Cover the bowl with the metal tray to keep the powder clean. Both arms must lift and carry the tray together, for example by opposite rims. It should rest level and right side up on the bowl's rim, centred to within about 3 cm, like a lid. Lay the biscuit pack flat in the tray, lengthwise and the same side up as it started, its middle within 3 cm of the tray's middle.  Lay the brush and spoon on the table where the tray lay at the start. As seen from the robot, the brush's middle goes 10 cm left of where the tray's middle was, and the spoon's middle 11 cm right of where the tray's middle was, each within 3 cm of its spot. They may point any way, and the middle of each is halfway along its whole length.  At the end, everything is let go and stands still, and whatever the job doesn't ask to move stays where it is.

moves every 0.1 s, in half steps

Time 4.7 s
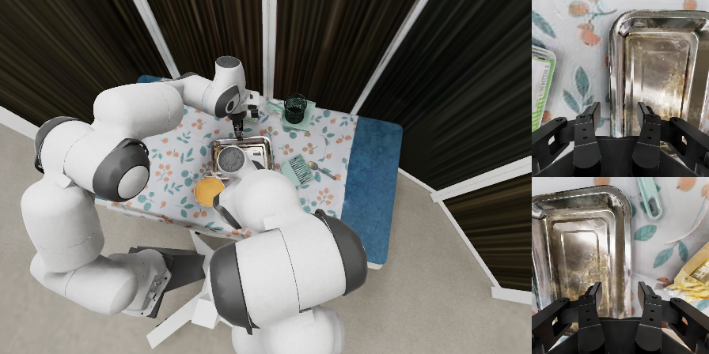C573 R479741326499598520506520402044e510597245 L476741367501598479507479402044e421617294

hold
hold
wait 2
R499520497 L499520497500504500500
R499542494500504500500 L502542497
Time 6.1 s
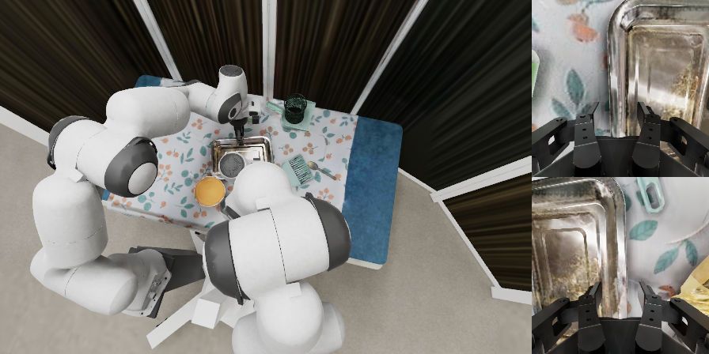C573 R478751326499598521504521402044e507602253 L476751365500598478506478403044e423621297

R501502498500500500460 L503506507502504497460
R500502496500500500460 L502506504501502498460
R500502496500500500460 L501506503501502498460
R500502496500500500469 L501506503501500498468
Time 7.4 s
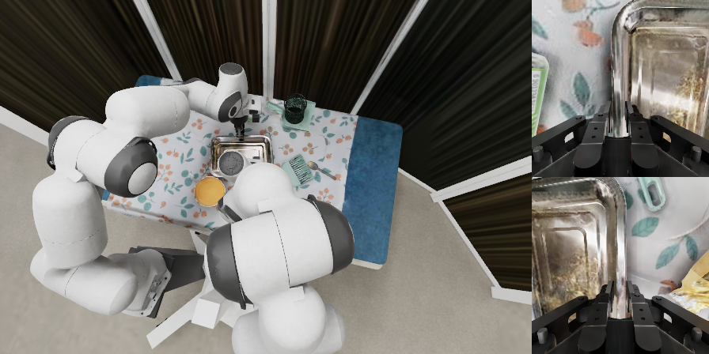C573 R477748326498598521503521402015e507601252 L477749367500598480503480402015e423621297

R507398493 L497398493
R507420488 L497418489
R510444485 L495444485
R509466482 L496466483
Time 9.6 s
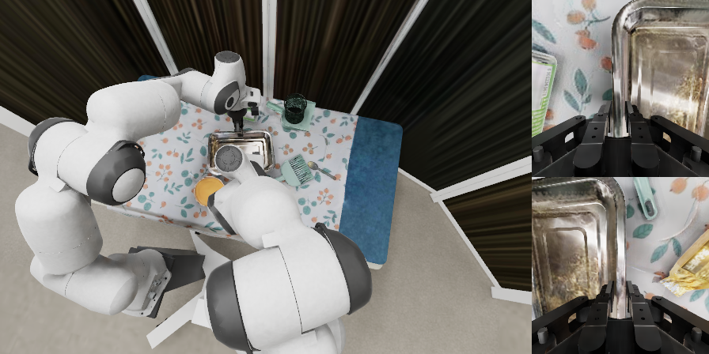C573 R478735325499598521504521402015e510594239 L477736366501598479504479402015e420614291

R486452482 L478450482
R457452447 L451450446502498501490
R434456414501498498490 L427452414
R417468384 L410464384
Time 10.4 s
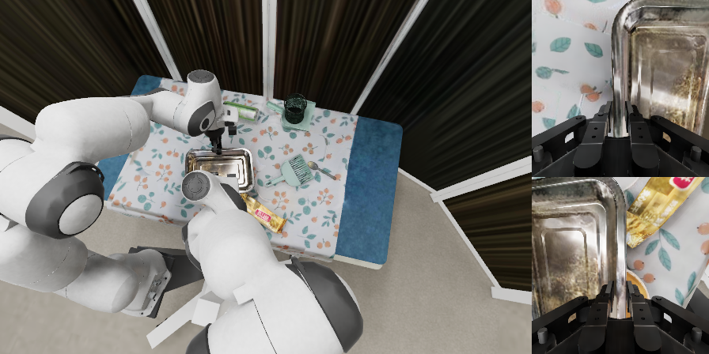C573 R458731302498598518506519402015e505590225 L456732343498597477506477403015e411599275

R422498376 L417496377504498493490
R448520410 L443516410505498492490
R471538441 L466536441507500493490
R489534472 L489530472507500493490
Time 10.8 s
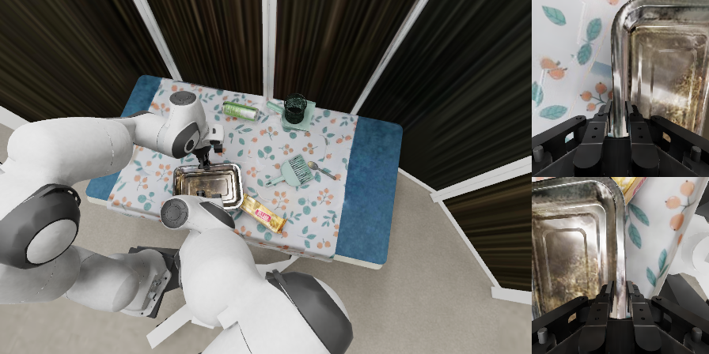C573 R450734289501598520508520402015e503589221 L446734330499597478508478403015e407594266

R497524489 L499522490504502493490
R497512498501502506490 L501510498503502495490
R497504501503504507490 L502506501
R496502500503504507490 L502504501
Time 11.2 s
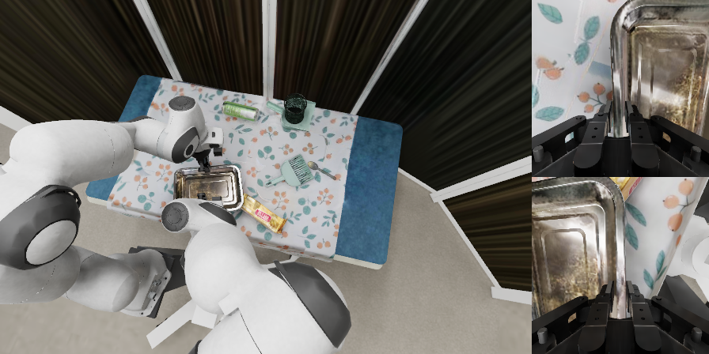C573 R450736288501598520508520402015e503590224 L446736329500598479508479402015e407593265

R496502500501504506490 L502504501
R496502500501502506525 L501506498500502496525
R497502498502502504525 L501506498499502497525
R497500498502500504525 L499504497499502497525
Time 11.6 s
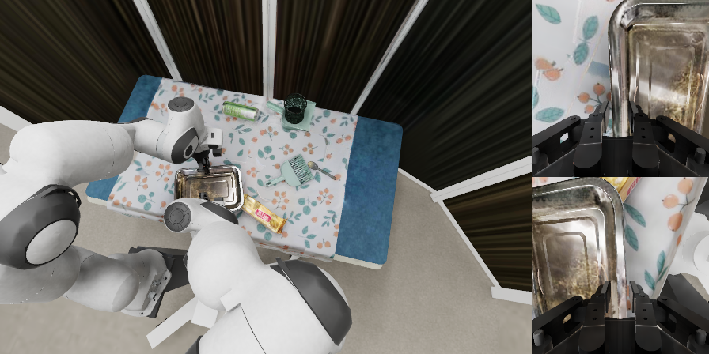C573 R451736288500598520504520402028e503590225 L446736329500598479506479402028e407593266

R490498496501496503516 L504502500499498497516
R484496495502494501507 L510498504501498498507
R486496496 L510498504
R488496497 L508498503
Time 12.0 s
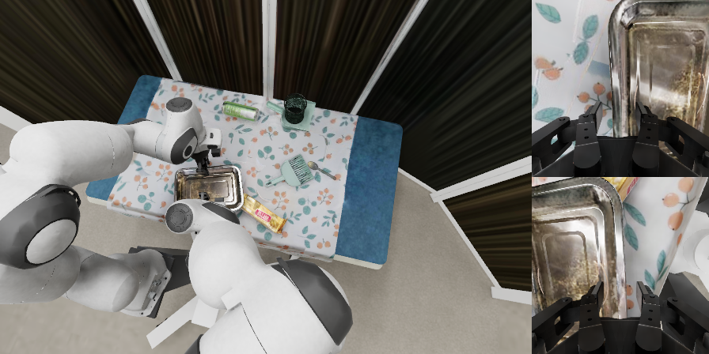C573 R450736288499598521505521402040e503590225 L446737329501598480506479402040e406593266

R489496498 L506498501
R493498500 L507498500
R496498502 L507498500
R500498504 L507498500
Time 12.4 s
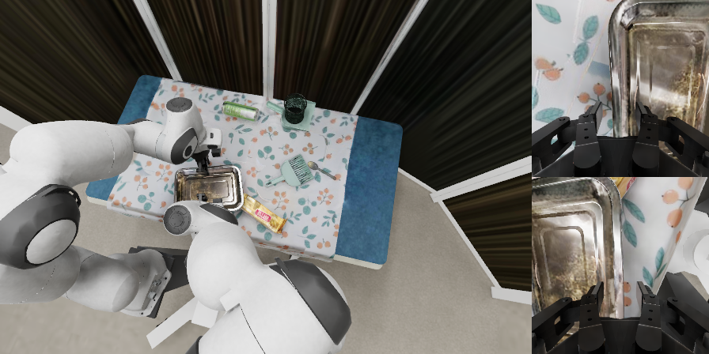C573 R449736287499598521507521402040e503590225 L446737329501598480506480402040e407593266

R501498506 L506498501
R502498504 L504498500
R502498504
R503500502
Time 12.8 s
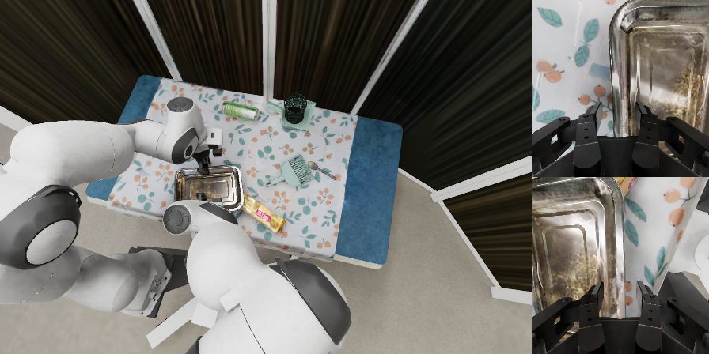C573 R449736288498598521507521402040e503590225 L447736329501598480506480402040e407593265

R503500502
R504500500
R504500500
R504500500
R508470495
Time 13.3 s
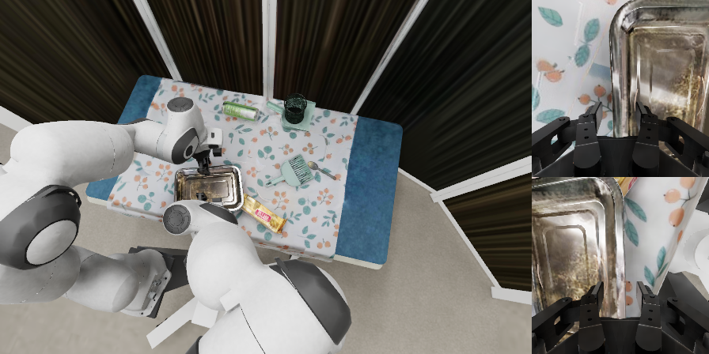C573 R449736288498598521506521402040e503590223 L447736329501598480506480402040e407593265

R511438490498502499500
R555428506497508501500
R599428519499512502500
R646452537499516502500
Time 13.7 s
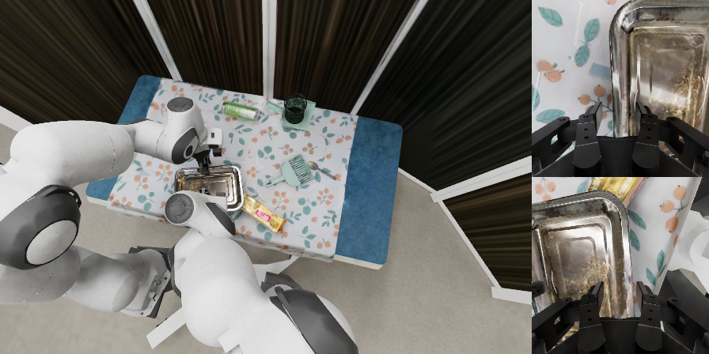C573 R455728291499598517500517402040e504588215 L447736329501598480506480402040e407593265

R674478550496520502500
R680500551493522503500
R676512554491524504500
R670516557491524504500
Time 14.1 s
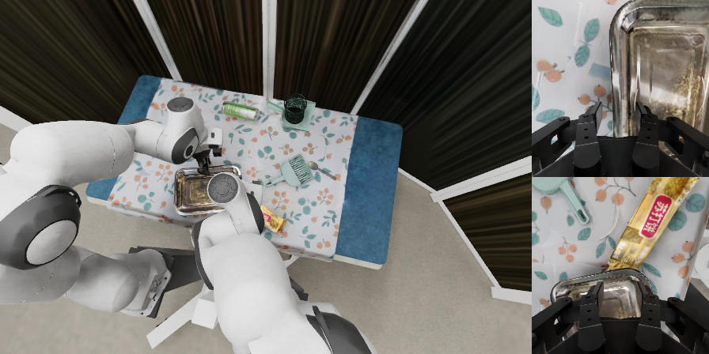C573 R481727300500599515488515402040e509588212 L447736329501598480506480402040e407593265

R666518559491524504500
R661520563490524505500
R657522570490524505500
R656522574490524505500 L501470506
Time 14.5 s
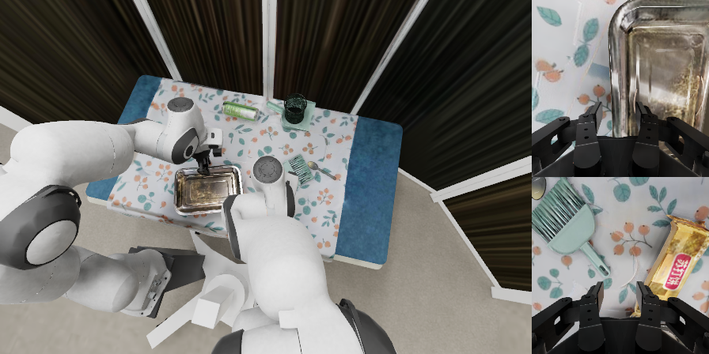C573 R504728307501599512476511404040e513588217 L447736329501598480506480402040e407593265

R654524578488522504500 L503440511
R656526579488522504500 L537432483504514498509
R657528582488524504500 L569434454510526495509
R656528583490524505500 L601460417516538493515
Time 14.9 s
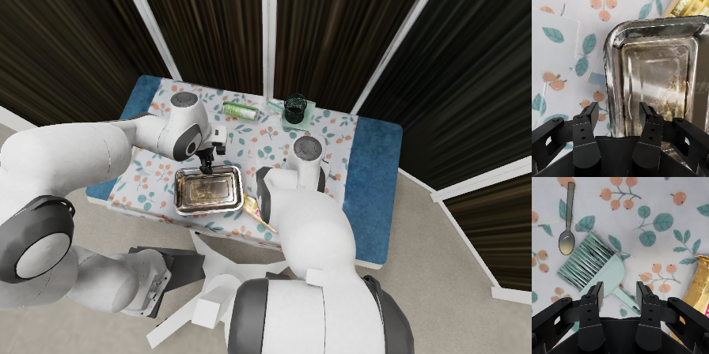C573 R531730318501600506461506408040e518591229 L453729327501598481500481402050e407592261

R657530584490524505500 L617484389516546493508
R648544581491522504500 L619506378519548493515
R639556580491520504500 L616516382520548491509
R594582561492514505500 L612520389521546492515
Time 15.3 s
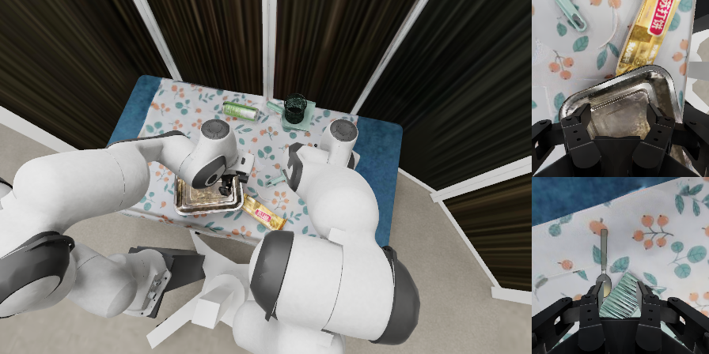C573 R554734328502600502450503413040e524596242 L474729309499599487475487404067e410591254

R554604546495508504500 L611520395520546494509
R520586529 L609520401522546495515
R502560523 L614524404521546497508
R498528522 L590548429517536496508
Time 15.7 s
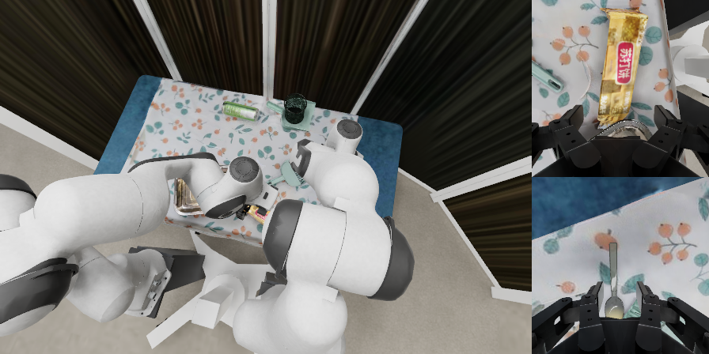C573 R560745329501600497447498415040e528602252 L490731292498600497453496412083e414591252

R498506522505498503500 L567572453509526496500
R496498521506498501500 L540564485505514496500
R494498517505498503500 L521550504500506496500
R494502513 L512530515
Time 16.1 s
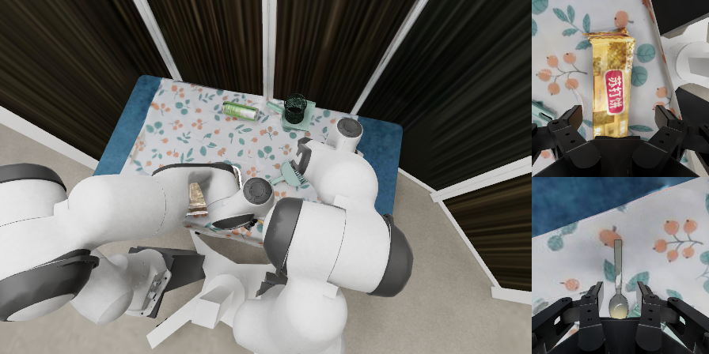C573 R559745332500600498448499415040e528603253 L496738286498600499446498416085e420594256

R496504507 L510514518
R501506503 L508506517
R502506501 L508504514
R503504499 L504504512
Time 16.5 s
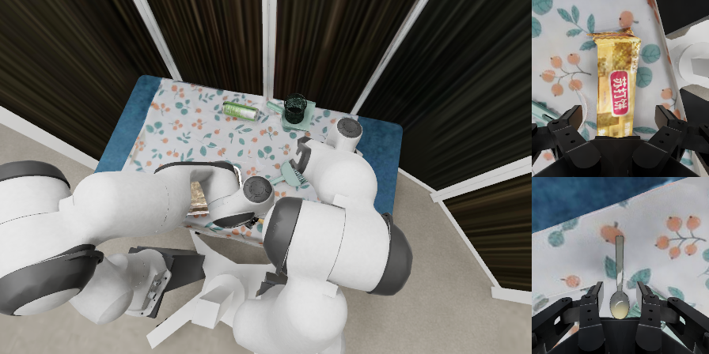C573 R559745332500600499448499414040e528603254 L497739288499600500445499416085e421595257

L503506507
L501506503
hold
hold
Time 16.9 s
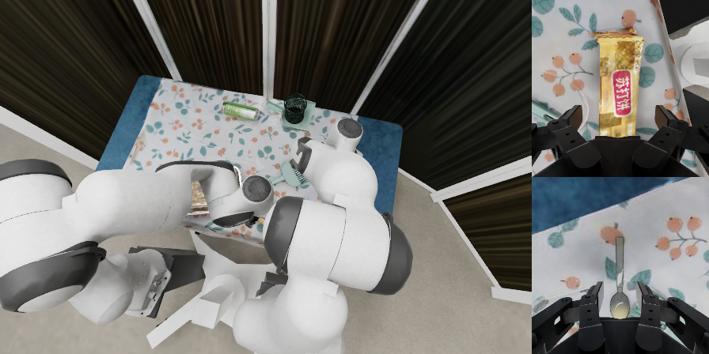C573 R559746332500600499448499414040e528603254 L497739288500600500445500416085e421595258

hold
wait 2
R501516498 L500516500
R503530499500502500500 L497534501
R503544499 L498550499
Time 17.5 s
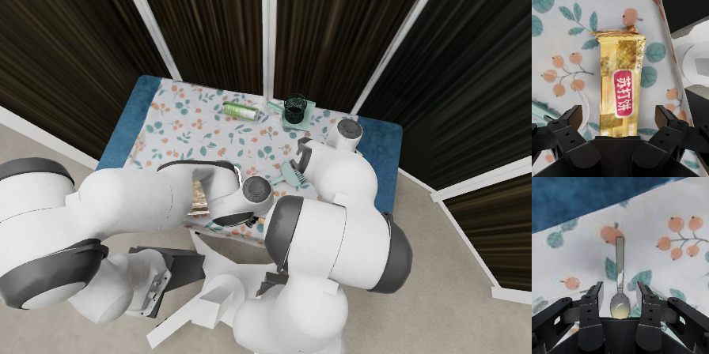C573 R559747332500600500448499415040e529604255 L497741289500600501445501416085e422596260

R503552499 L498560496499502502500
R502540501 L499564494
R501526503 L503560495
R501510506 L506542494
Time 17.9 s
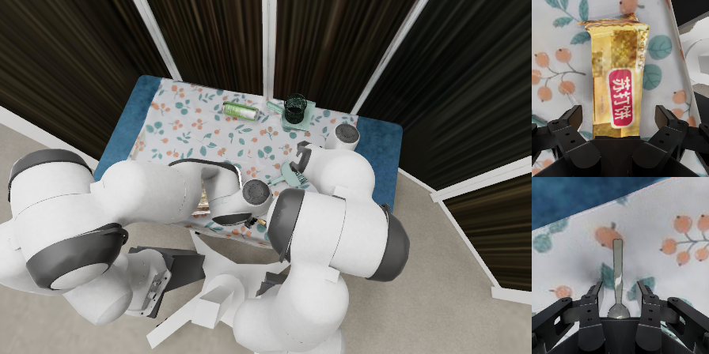C573 R559753332500600499448499415040e530607258 L496750289500600500444500417085e426599264

R501500506 L508524495
R501498506 L508510498
L507500500
R500500500500500500460 L506498501501500498460
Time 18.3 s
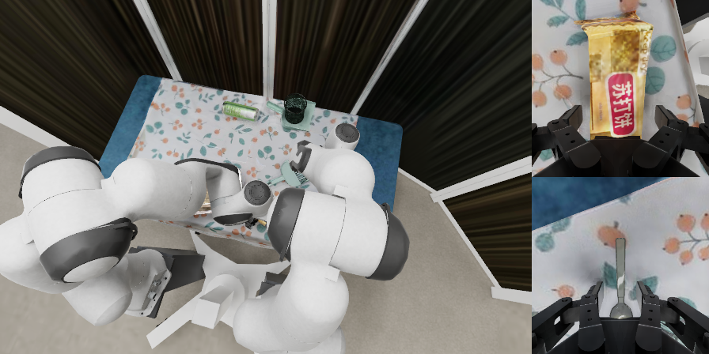C573 R559753332500600500448499415038e530607258 L496752288500600500444499417083e428601266

R498502499500500500460 L503498499501500498460
R499502497500500500463 L501500498500500500460
R499502497500500500473 L499500497500500500460
R499502497500500500482 L497500498500500500460
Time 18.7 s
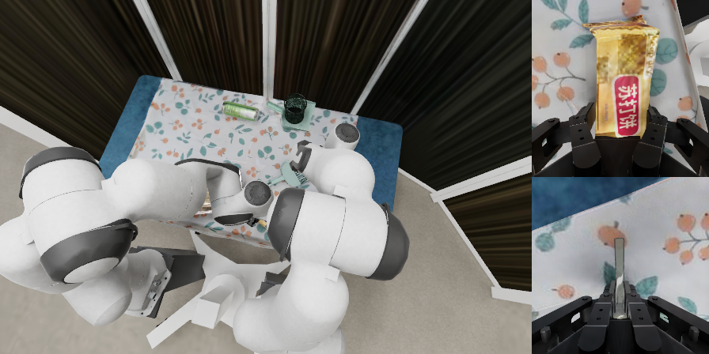C573 R559753332500600500448499415008e530607258 L497752288500600500444500417054e428601266

R499502497500500500491 L497500498500498500460
R499502497500500500492 L497500498500498500460
R499502497500500500492 L497500498500500500460
R499476497 L501494468
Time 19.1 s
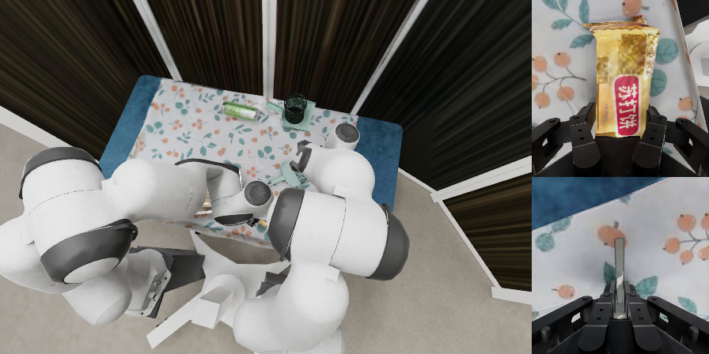C573 R559753332500600500448499415008e530607258 L497752288500600500444500417054e429601266

R499452497 L508488439
R499426497 L515482405
R499404497 L517474383
R497416489 L516462376
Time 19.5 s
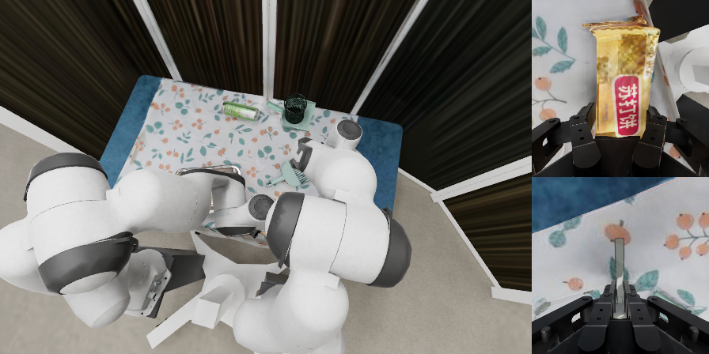C573 R560747334500600501448501415008e529605256 L500752276500600500444499417054e430600262

R498438485 L514450379
R498462480 L509428407
R499480476 L501410430
R499488476494500499492 L492422464
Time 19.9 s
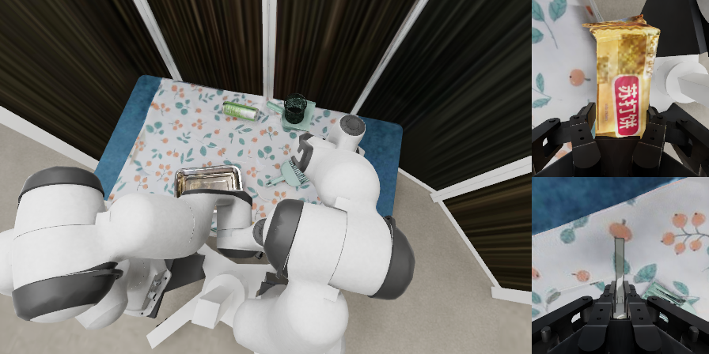C573 R559742335499600502448502415008e528602253 L504747262501600499444500417054e429598255

R500488477494500499492 L484440488
R500486481 L478462501
R500484488 L477478502
R497488493 L481486500
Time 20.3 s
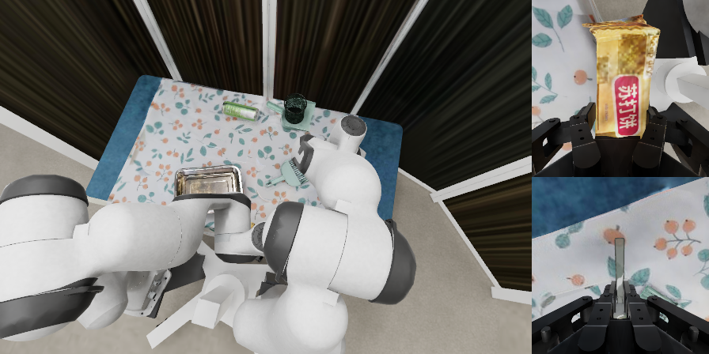C573 R560741332499600500448500415008e528601251 L504741260502600500445501417054e425595251

R496492500 L484488499
L487486501
R499504502 L492486502
R502506501 L495490504
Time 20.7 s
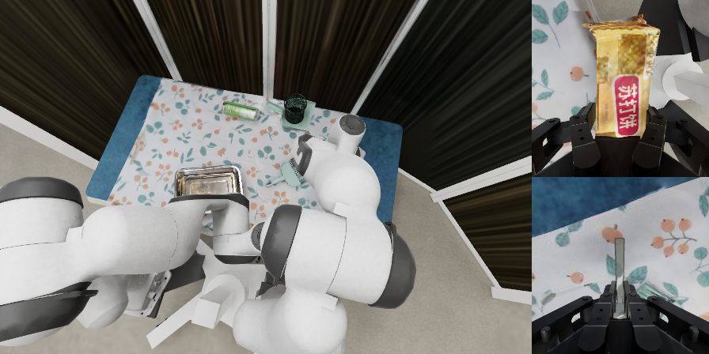C573 R559740332500600500448500415008e527600250 L502740260500600500445500417054e423594250

R503506502 L498494503
R503504502 L499500502
R502504504
R502504504 L501504498
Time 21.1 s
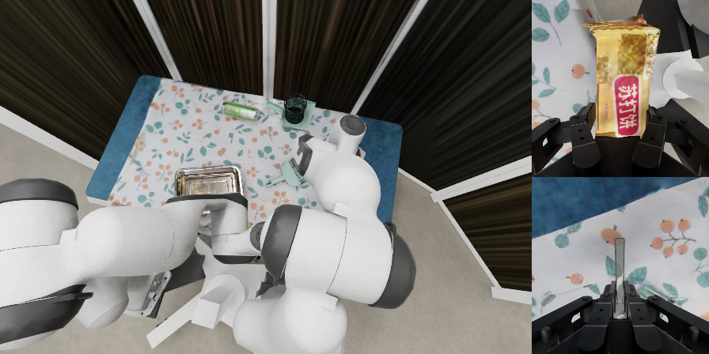C573 R559740332500600500448500415008e527600250 L502739260500600501444501417054e422593249

R502504504 L503504499
R502504504 L503504499
R502504504 L503504499
R502504504 L503504499
R502504504 L503504499
R501504506 L503504499
R501502506 L503504499
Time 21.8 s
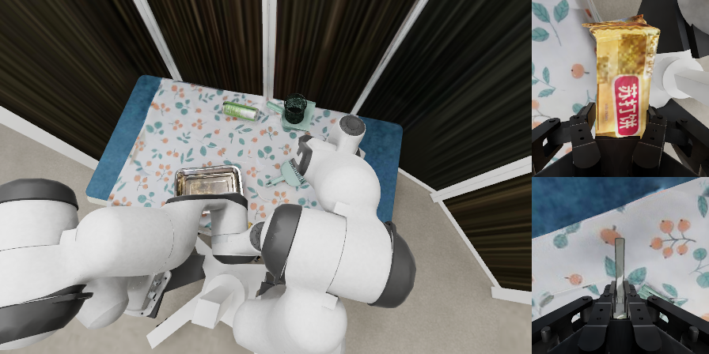C573 R559740331500600499448499415008e527601250 L502739260500600501444500417054e422593249

R501500506 L503504499
R503500507 L503504499
R501500506 L503504499
R502500504 L503502499
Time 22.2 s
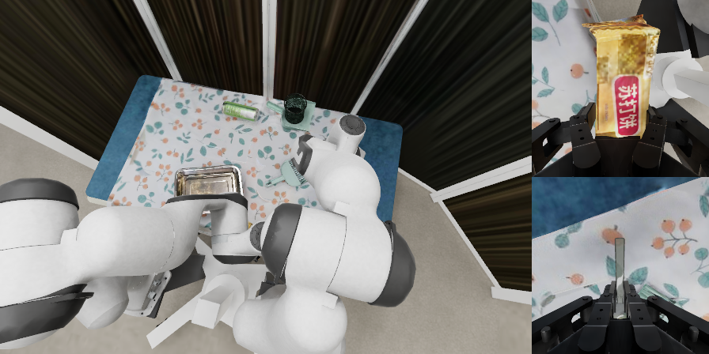C573 R559740332500600499448499415008e527601251 L502739260500600500444500417054e422594249

L504502500
L504500500
L506500501
L506500501
R472488504500482500492 L504500500
R444478507500466500492 L504500500
R400468513502440501492
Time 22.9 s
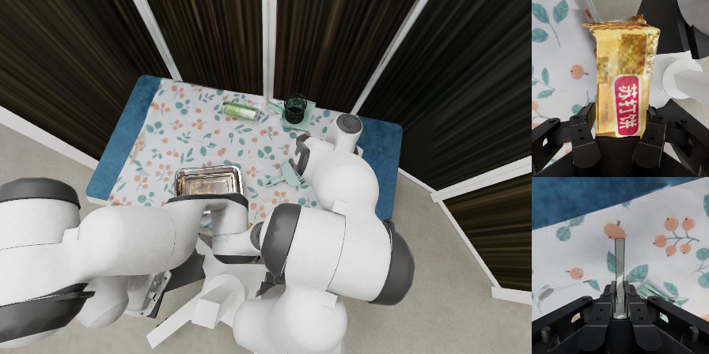C573 R556740333501600499455500411008e527601251 L502739260500600500444500417054e423594250

R364460514502420501492
R340464511499408502492
R331470503499402502492
R331478495497400501492
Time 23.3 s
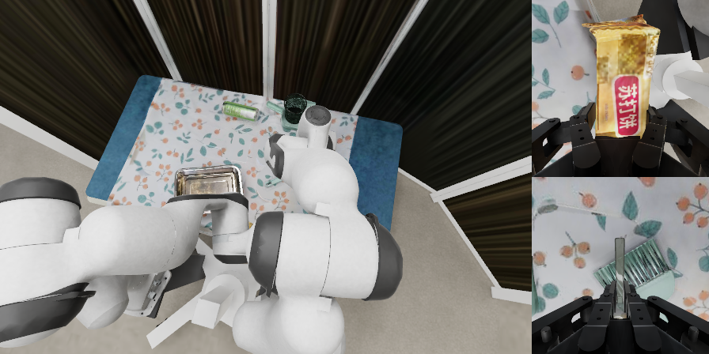C573 R533737339500600502497502400008e522600250 L502739260500600500444500417054e423594250

R335484491496400500492
R345490491496400500492
R354496491496400500492
R402534491496416500492
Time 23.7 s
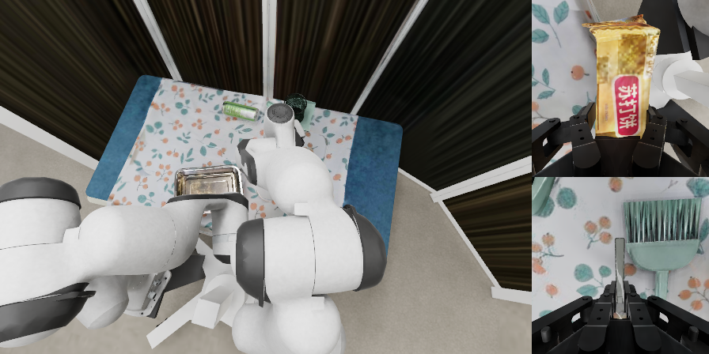C573 R509737341500600502544502410008e517600251 L502739260500600500444500417054e423594250

R447570490496430500492
R485594493496456500492
R504604498497474501492
R508578503498486499492
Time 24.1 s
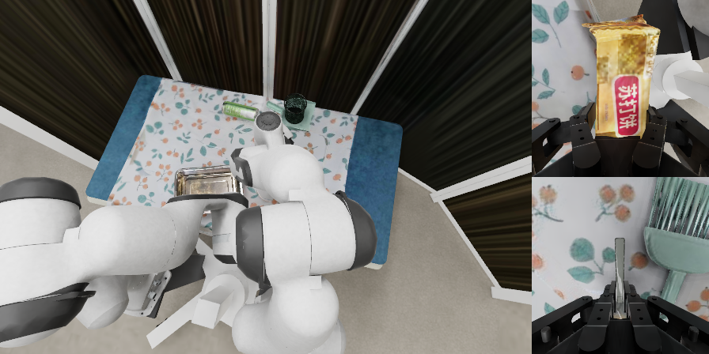C573 R504748339500600500562500421008e517604256 L502739260500600500444500417054e423594250

R507544504498490499492
R505516508500492500492
R502498508500494500492
R501494506
